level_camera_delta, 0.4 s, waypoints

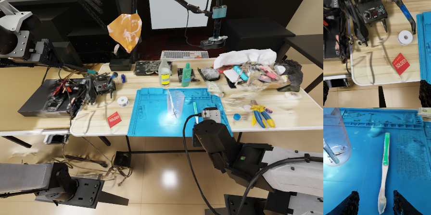R 129 438 262, -6 52 85, 100 1 6, 37. L -356 194 340, 3 87 49, 100 1 -9, 94. Camera 511, -4 78 63, 100 5 0

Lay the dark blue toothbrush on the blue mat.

R427420532525463492501 L500500500
